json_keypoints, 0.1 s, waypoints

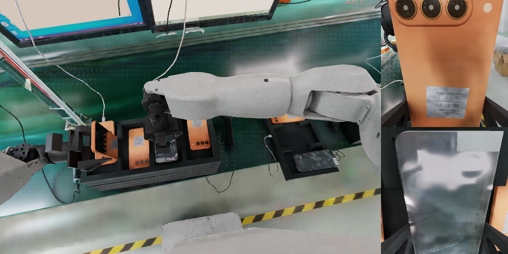R 450 106 190, -10 1 -99, 0 100 1, 75. L 394 260 305, 0 -100 0, -99 0 -16, 75. Base. Head -9 63. Camera 168 49 803, 45 -6 -89, -15 -99 -1
{"right": {"points": [462.0, 104.3, 309.7, 449.7, 58.1, 189.8, 450.2, 153.4, 190.9]}, "left": {"points": [394.4, 379.5, 305.8, 347.1, 259.7, 297.6, 441.0, 259.3, 313.0]}, "base": [0.0, 0.0, 0.000], "head": [-0.150, 1.102]}

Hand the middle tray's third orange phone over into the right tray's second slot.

{"right": {"points": [474.6, 100.5, 294.5, 461.5, 72.2, 175.3, 460.5, 127.5, 175.1]}, "left": {"points": [394.7, 379.5, 306.6, 366.6, 259.8, 300.6, 420.6, 259.2, 308.9]}}
